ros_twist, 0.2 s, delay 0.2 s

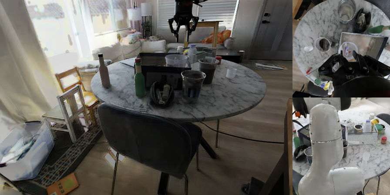R 620 -105 229, -4 0 -100, 73 68 -3, 46. Camera 271 570 332, 58 -65 -49, -76 -64 -4

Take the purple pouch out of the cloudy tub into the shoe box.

twist: {linear: {x: 0.033, y: 0.011, z: -0.015}, angular: {x: 0.01, y: -0.03, z: -0.07}}
gripper: {position: 0.046}
